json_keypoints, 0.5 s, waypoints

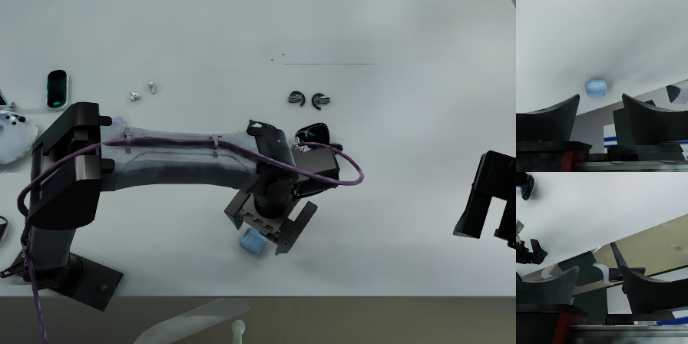R 233 -241 250, 35 -1 -94, -3 -100 0, 87. L 190 70 41, 0 -2 -100, -25 -97 2, 86. Camera 4 2 706, 42 16 -89, 35 -94 -1
{"right": {"points": [191.4, -240.0, 363.0, 234.5, -187.4, 250.6, 231.7, -294.4, 250.4]}, "left": {"points": [189.5, 72.8, 160.9, 176.6, 18.8, 41.9, 202.7, 122.0, 39.9]}}

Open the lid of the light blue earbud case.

{"right": {"points": [191.3, -239.8, 363.0, 234.4, -187.2, 250.6, 231.6, -294.2, 250.3]}, "left": {"points": [187.5, 78.4, 143.6, 166.2, 28.9, 23.8, 193.5, 132.4, 24.0]}}
